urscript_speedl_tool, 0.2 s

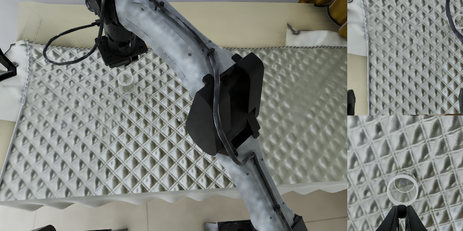R -122 434 366, -19 96 22, 88 7 47, 10. L -297 263 202, -1 89 45, 100 -1 5, 98. Camera 556, 3 90 44, 100 -3 0

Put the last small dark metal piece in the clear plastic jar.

speedl(in_tool([-0.001, 0.000, 0.023, 0.01, 0.03, 0.00]), a=5) # right
rq_move(241) # right
speedl(in_tool([0.000, 0.000, 0.000, 0.00, 0.00, 0.00]), a=5) # left
rq_move(0) # left
